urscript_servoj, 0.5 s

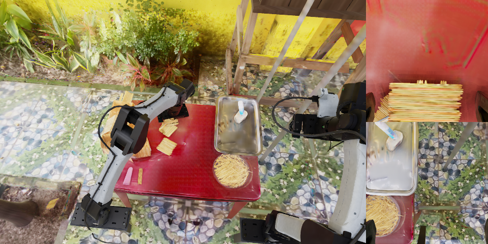R joints -12 76 98 -84 -6 -11, 271 -350 324, 49 0 -87, 1 -100 0, 98. L joints -29 143 121 -65 -13 -51, 450 103 19, 16 17 -97, 39 -92 -9, 91. Camera -94 17 919, 50 2 -86, 8 -100 2
servoj([-0.2043, 1.3215, 1.7057, -1.4606, -0.1023, -0.1890]) # right
rq_move(0) # right
servoj([-0.5033, 2.4934, 2.1128, -1.1325, -0.2215, -0.8878]) # left
rq_move(17) # left

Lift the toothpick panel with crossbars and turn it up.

servoj([-0.5034, 2.4942, 2.0835, -1.1150, -0.2204, -0.8858]) # left
rq_move(64) # left
